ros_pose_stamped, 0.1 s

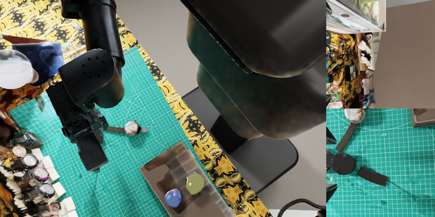R 278 -182 75, 1 0 -100, 99 -13 1, 60. L 262 234 294, 96 -13 -23, -14 -99 -1, 107. Camera 227 83 830, -18 -26 -95, -82 58 0
right_pose: {position: {x: 0.2775, y: -0.1823, z: 0.0751}, orientation: {x: 0.752, y: 0.659, z: 0.002, w: 0.004}}
right_gripper: {position: 0.0603}
left_pose: {position: {x: 0.2619, y: 0.2339, z: 0.2944}, orientation: {x: 0.783, y: -0.059, z: 0.618, w: 0.038}}
left_gripper: {position: 0.1066}

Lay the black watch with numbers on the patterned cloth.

right_pose: {position: {x: 0.2781, y: -0.1844, z: 0.0751}, orientation: {x: 0.754, y: 0.656, z: 0.001, w: 0.004}}
right_gripper: {position: 0.0605}
